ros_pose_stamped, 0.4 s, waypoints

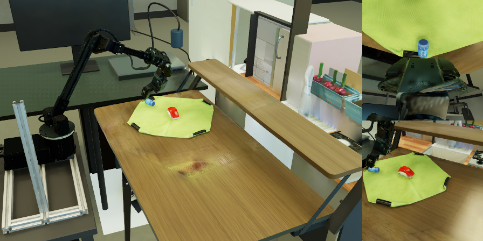R 346 224 56, -23 44 -87, -87 -50 -2, 52. Camera 10 -995 637, 31 82 -49, 94 -35 -1
pose: {position: {x: 0.3462, y: 0.2241, z: 0.0561}, orientation: {x: -0.837, y: 0.483, z: 0.218, w: 0.138}}
gripper: {position: 0.0516}

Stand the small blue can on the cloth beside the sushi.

pose: {position: {x: 0.3449, y: 0.2234, z: 0.0239}, orientation: {x: -0.835, y: 0.486, z: 0.217, w: 0.138}}
gripper: {position: 0.0517}
